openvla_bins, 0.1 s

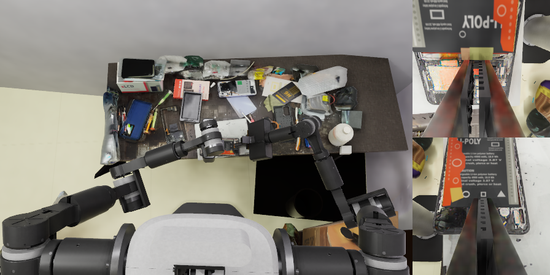R 126 31 1292, -70 21 68, -1 -96 29, 0. L 10 40 1287, 1 27 96, 0 96 -27, 4. Camera 1280, -1 -29 -96

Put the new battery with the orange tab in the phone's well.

128 128 128 128 128 128 0 128 128 129 128 128 128 0
